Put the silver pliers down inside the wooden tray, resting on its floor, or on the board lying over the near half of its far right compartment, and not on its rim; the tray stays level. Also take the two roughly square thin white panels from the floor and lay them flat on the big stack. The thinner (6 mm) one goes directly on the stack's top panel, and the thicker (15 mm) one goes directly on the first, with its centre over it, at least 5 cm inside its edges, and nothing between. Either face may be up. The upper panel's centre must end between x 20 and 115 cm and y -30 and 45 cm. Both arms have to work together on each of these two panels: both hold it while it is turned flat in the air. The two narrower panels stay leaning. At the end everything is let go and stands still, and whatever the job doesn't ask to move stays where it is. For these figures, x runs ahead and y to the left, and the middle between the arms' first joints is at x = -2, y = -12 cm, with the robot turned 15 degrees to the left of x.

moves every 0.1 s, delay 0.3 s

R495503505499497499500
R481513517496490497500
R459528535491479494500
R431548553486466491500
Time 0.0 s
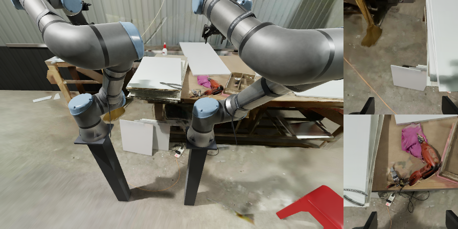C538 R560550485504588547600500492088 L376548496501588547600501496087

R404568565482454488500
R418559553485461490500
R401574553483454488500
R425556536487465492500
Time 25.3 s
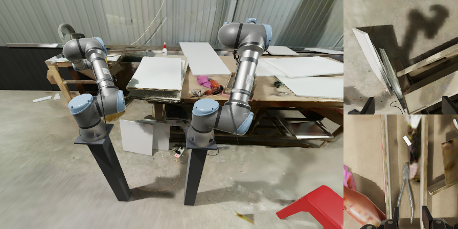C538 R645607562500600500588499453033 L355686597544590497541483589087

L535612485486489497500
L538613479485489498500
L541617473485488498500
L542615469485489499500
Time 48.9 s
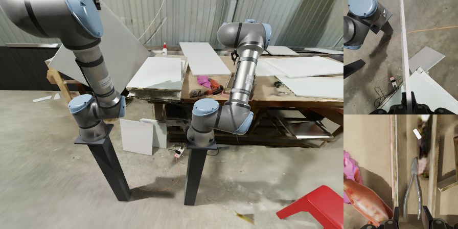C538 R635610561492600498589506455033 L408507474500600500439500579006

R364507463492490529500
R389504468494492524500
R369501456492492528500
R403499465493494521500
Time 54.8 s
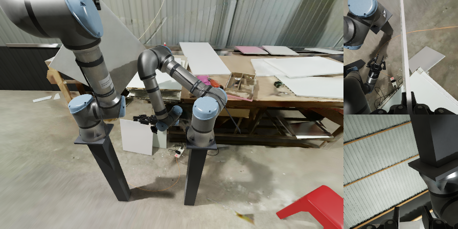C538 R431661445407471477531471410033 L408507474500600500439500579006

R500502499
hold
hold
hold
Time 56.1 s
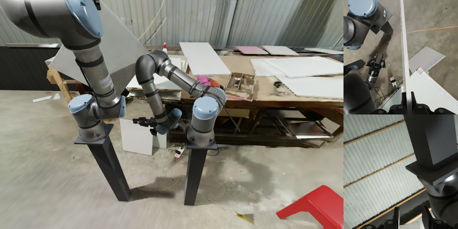C538 R429663445408468477533470410033 L408507474500600500439500579006

R435461561494497542500
R444455557493494546500
R457453550493490547500
R471454541493487546500
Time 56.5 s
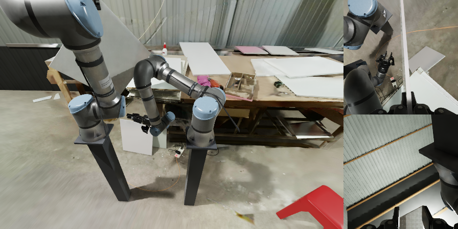C538 R414658459419446479539477411033 L408507474500600500439500579006

R484460532495486542500
R494468523496486536500
R500477515498489527500
R502486509499492518500
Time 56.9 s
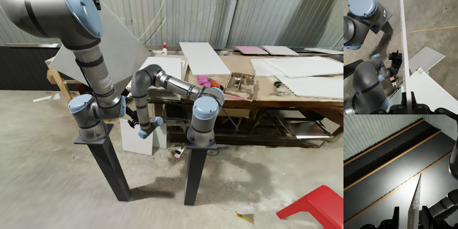C538 R404646471447418477552490415033 L408507474500600500439500579006

R502492505499495510500
R501496502500497505500
R500498501
hold
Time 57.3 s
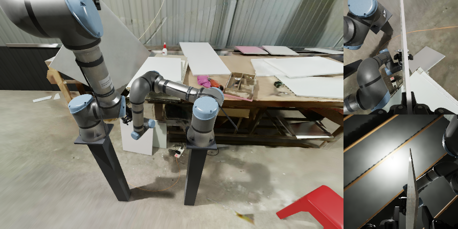C538 R403642474467409475559500420033 L408507474500600500439500579006

hold
hold
hold
hold
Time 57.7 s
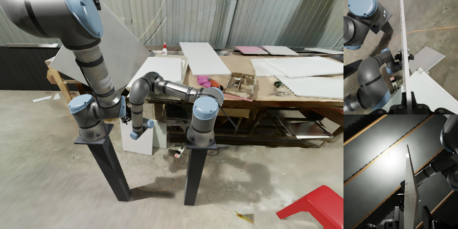C538 R403641475470408474561502421033 L408507474500600500439500579006

hold
R500479491499498499520
R499458482498495497520
R496449480499495498507
R493445480499496498507
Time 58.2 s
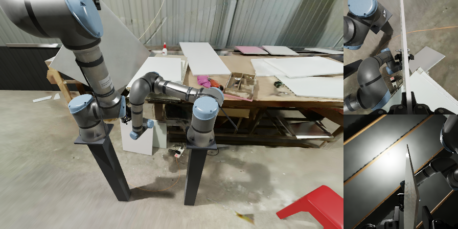C538 R403641475470408474561502421033 L408507474500600500439500579006

R493459486500498499479
R495473491500499499467
R496484495500500500474
R498491497500500500480
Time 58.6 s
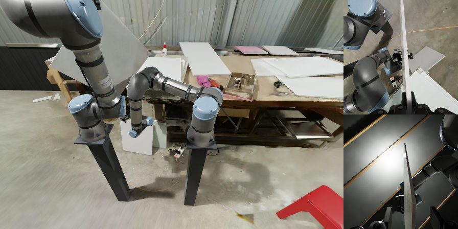C538 R403631471469408474564500423050 L408507474500600500439500579006

R499495499500500500488
R499496500
R500497500
hold
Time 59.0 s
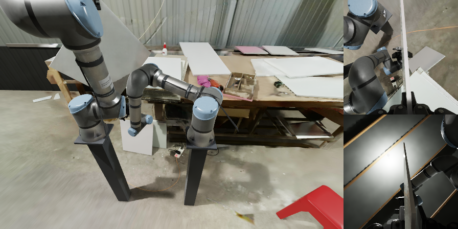C538 R402626469469409474564500423020 L408507474500600500439500579006

hold
hold
hold
hold
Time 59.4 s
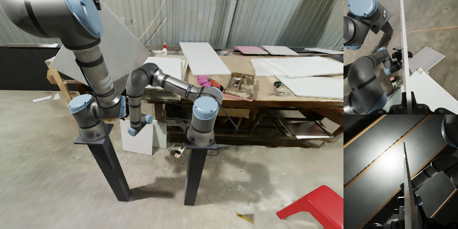C538 R401625469469409474564500423020 L408507474500600500439500579006

R500501500500500500480
R500501500500500500480
R500501500500500500480
hold
R500501500500500500488
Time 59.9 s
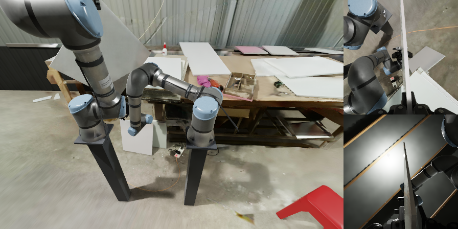C538 R401625469469409474564500423020 L408507474500600500439500579006

R500501500500500500494
R500501500500500500494
R500501500500500500494
hold
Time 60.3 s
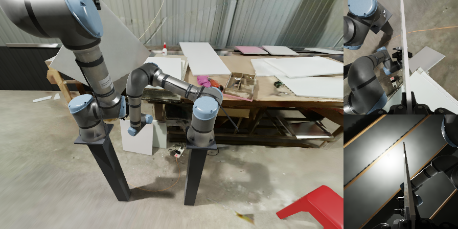C538 R402625469469408474564500423006 L408507474500600500439500579006

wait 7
R506494498498504496494 L494494504498503496493
R513488497497507493494 L488487508497507493493
R523479496496513488494 L479480514496512488493
R530471496495517484494 L471474519495517484493
R531472497496517484494 L471476519496517484493
R529475499496516485494 L473480518497516485493
R525479500497514486494 L477484516498514487493
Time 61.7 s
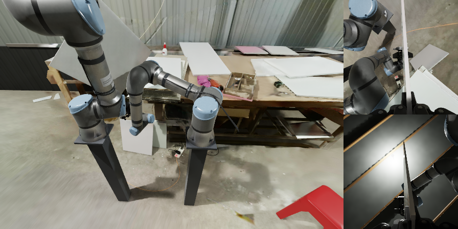C538 R405622468462410479559494419006 L405504476506600497445506583006

R522481501498512488494 L479487514499512488493
R518485501499510490494 L483490511499510490493
R517486502499510490494 L484492511500510490493
R517487503500510490494 L484494511500510490493
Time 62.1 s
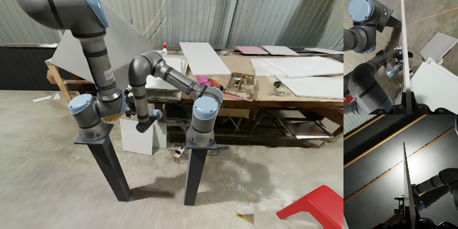C538 R412616468449415488546485413006 L398500481517598492458515589006

R518487503500511489494 L483495512500511490493
R519487504500511489494 L483495512500511490493
R516489503500509491494 L486496510500509492493
R516489504501509491494 L485498510501509491493
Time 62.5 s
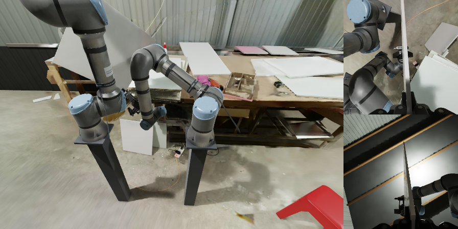C538 R416613468442419493537481409006 L394498483525596490467518592006

R516490505501510491494 L485499511501509491493
R518489506502510490494 L484500512502510490493
R519489506502511489494 L483500513502511489493
R515491505502509491494 L487500510502508491493
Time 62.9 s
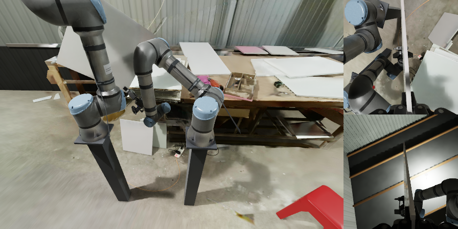C538 R419610469436423497529479407006 L391497486530595488475520595006

R516491505502509491494 L486501510502509491493
R516491506502509490494 L486502510502509491493
R518490507502510490494 L485504512503510490493
R519490508503510489494 L484504513503511489493
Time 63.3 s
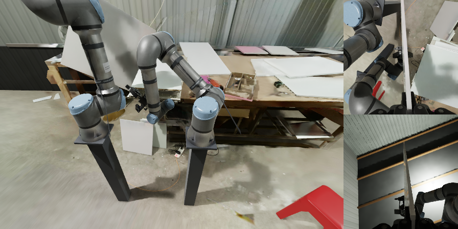C538 R423608470430429502519478404006 L388497489537592486484521597006

R520490509503511488494 L484506513503511488493
R520490509504511488494 L484507514504511488493
R521490509504511488494 L484508514504511488493
R521490509504511488494 L484508514504511488493
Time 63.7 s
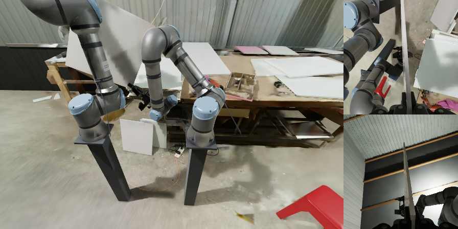C538 R428606472424436507509479403006 L384498492544589485495519598006

R521490509505511488494 L485509514504511488493
R521490509505511488494 L485510514505511488493
R521490510505511488494 L486512514505510488493
R521491510505511488494 L486512514505510488493
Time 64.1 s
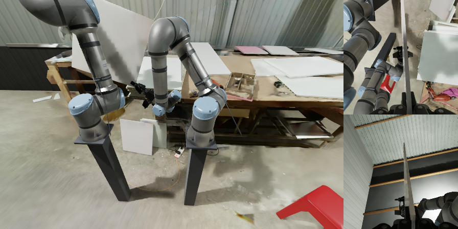C538 R432604474419442512499481402006 L380499495550585483505517598006

R521491510505510488494 L487513515505510488493
R522491510506510489494 L487514515505510488493
R522491510506510489494 L488515516505510488493
R522491510506510489494 L488516515506510488493
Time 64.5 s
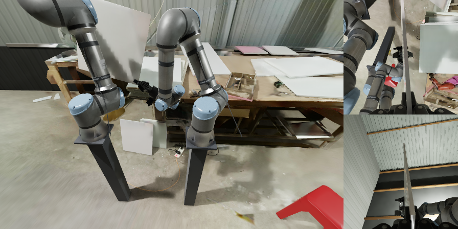C538 R437601477415451518487486402006 L377502499557580482516511598006

R517493508505508491494 L491512512504508490493
R517493508505507491494 L492513512505507490493
R517493508505507491494 L493514512505507490493
R519493509505508490494 L493515513505508490493
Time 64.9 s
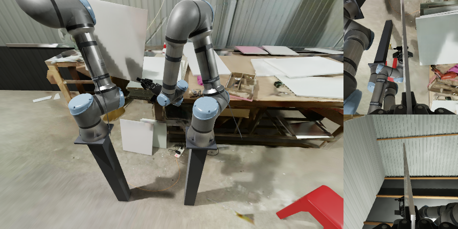C538 R442599480412458523478492403006 L374506502563575480525505597006

R520492510506508489494 L492516515505508489493
R517493508505507491494 L493514513504507491493
R517493508505507491494 L494515513505507491493
R518493509505507491494 L495516513505507491493
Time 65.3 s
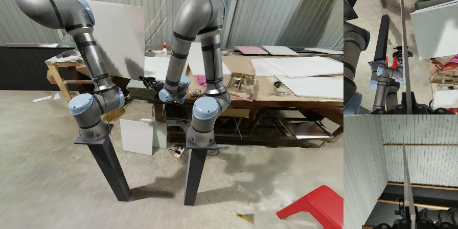C538 R446598482411464527472498404006 L372509505568571479531498595006

R519493509506507490494 L495517513506507490493
R520493510506508490494 L495518515506507489493
R518493509506507491494 L496516513505507490493
R518493509506507491494 L497517514505506490493
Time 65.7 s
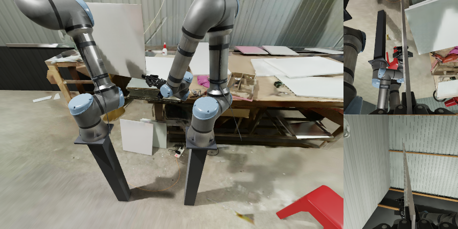C538 R450596484410470531466505406006 L371512508571566477537492593006

R519493510506506491494 L498517514505506490493
R520494510506506490494 L499518514506506490493
R521493511506507490494 L500519515506507490493
R520494510506506490494 L500518514506507491493
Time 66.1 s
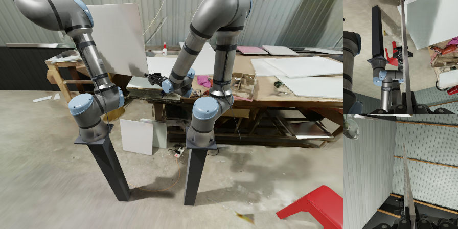C538 R455595486410476535461512409006 L370516511575561476541485590006

R520494510506506491494 L501519515506506491493
R521494510507506491494 L502519515506506491493
R521494511507506491494 L502520515507506490493
R522493511507506491494 L503520515507506490493
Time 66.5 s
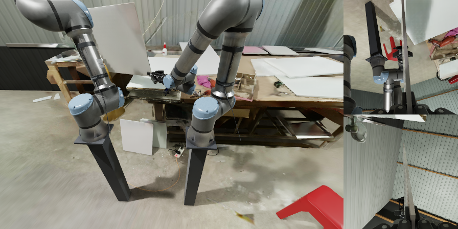C538 R459594488410481538458519411006 L370520514578557475544478587006

R522493511507506491494 L503520515507506490493
R518494509505505492494 L503516512505504492493
R518495509505504493494 L504516512505504492493
R518495509505504493494 L505516512505504492493
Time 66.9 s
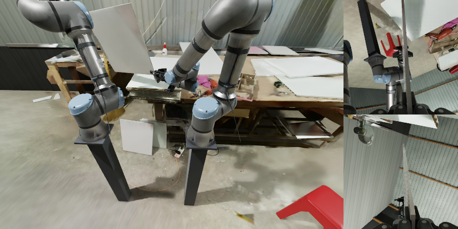C538 R464592491410485542456527415006 L371524518581552474546470583006

R520495510506504492494 L506517513506504492493
R521495511506504492494 L507518513506504492493
R522495511507504491494 L507519514506504492493
R520495510506504492494 L507518513506504492493
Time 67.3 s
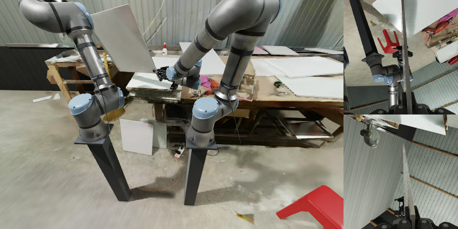C538 R468591493411489545454534418006 L372528521584548473547463580006

R521495510506504492494 L508518513506504492493
R521495511506504493494 L508518513506504492493
R521495511506504493494 L509519513506503492493
R522495512507503493494 L510519513506503492493
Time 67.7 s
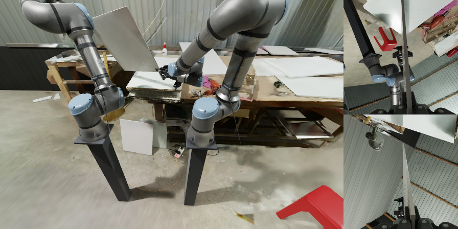C538 R473590496412494548454542422006 L374533524586543472547455576006

R522495512507503492494 L510519513506503492493
R522495512507503492494 L510519513506503492493
R519496510506503493494 L509516510505503493493
R518497510505503494494 L509516510505502494493
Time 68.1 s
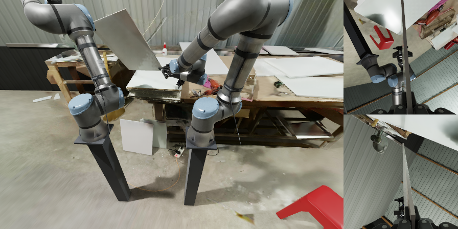C538 R478589499413496550455548425006 L376536527588539472546449573006

R519498511505502494494 L510516510506502494493
R520498512506502494494 L511517510506502493493
R521498513506502493494 L512518511506502493493
R521498513506502493494 L512518511506502493493
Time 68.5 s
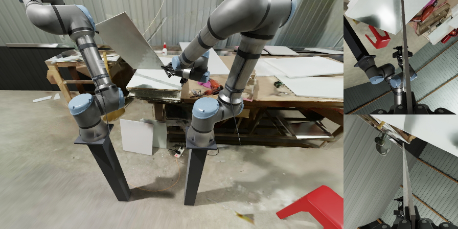C538 R483588501414499552456555429006 L378541530589535472544442569006

R522497513506502493494 L513519511506502493493
R521497512506502493494 L513518511506502493493
R521498513507502494494 L513518511506502493493
R521498513507502494494 L513519511506502493493
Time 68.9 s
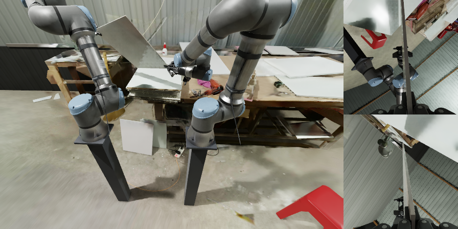C538 R487588504415501553458560432006 L381544532591532472542437565006

R521499513507501494494 L513519511506501493493
R521499514507501494494 L514519511506501493493
R521499514506501494494 L514519511506501493493
R521499514506501494494 L514519511506501494493
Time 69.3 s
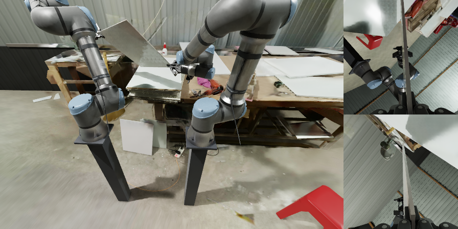C538 R492587507416503554461566436006 L384548534592528472540431561006

R521499514506501494494 L514519510506501494493
R518499512505501494494 L512516509505501495493
R518499512506501495494 L512516508505501495493
R518499512506501495494 L512516508505500495493
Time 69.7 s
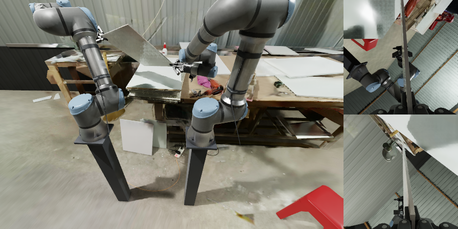C538 R497587511417504555464571440006 L387553537593525473536426557006

R519500513506500495494 L513517509506500494493
R519500514506500495494 L514518509506500494493
R519501515506500494494 L514519510506500494493
R520501515506500494494 L514519510506500494493
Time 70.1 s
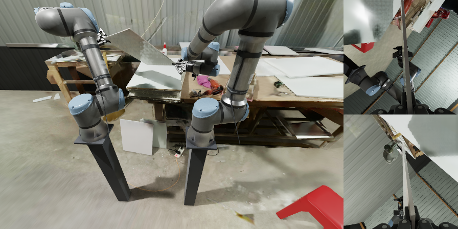C538 R501587514417505556467575443006 L390556539594522473533422553006

R520501515507500494494 L514520510506500494493
R519501514506500495494 L514518509506500494493
R518501514507500495494 L513519509506500495493
R518502514506500495494 L513519509506500495493
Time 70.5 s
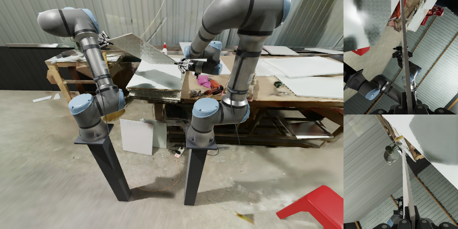C538 R506588518418507556471580448006 L394561541595518474529417548006

R517503515507500495494 L513519509506500495493
R517503516507500495494 L513520509506500495493
R517503516507500495494 L513520509506499495493
R517503516507500495494 L514520509506499495493
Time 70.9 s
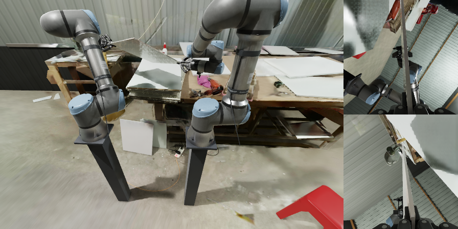C538 R510588520418507556474583451006 L397565543596516475526414545006

R518503516507500495494 L514520509506499495493
R517503515506499496494 L513519509506499495493
R516504515506499496494 L513519509506499495493
R515505516506499496494 L512520509506499496493
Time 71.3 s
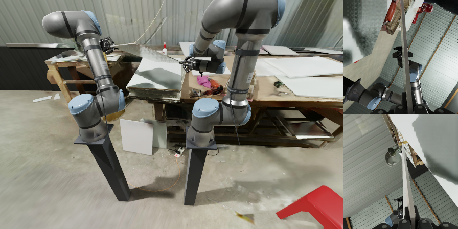C538 R515589525418508557478587457006 L400570546596513477522411539006

R514506516506499496494 L511521509506499496493
R514507517507499496494 L511521510507499496493
R513508517507499496494 L511521510507499496493
R513508517507499496494 L511521510507499496493
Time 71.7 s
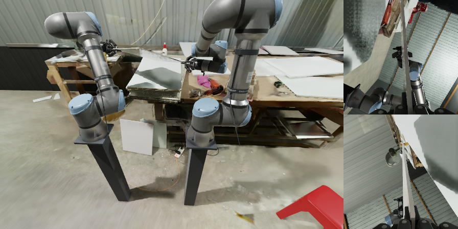C538 R518590529418508556482590461006 L403574548597510478518408535006

R513508517507499496494 L511521510507499496493
R513507516507499496494 L510521509506499496493
R512508516507499497494 L509521509506499496493
R510509516507499497494 L508522509506499496493
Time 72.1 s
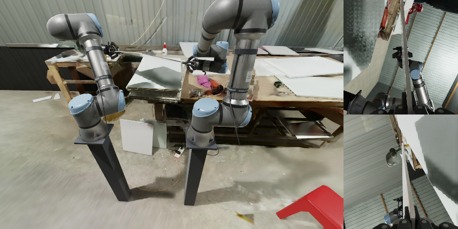C538 R522592533418507556485593466006 L406579550597509479515406529006

R509511517507499497494 L507522509506499496493
R509512518507499497494 L507523510506499497493
R509512518507499497494 L507523510506499497493
R508512518507499497494 L507523510507499497493
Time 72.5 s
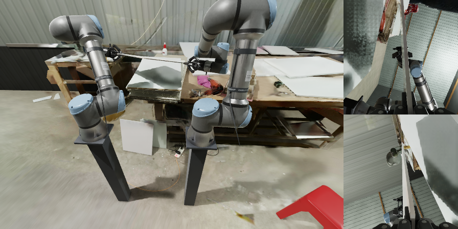C538 R524595536417507556488595471006 L408584552598507480511404524006

R508512518507499497494 L507523510507499497493
R508512517507499497494 L506522509506499497493
R507513517507498498494 L505522509506499497493
R505514516507498498494 L504523508506498498493
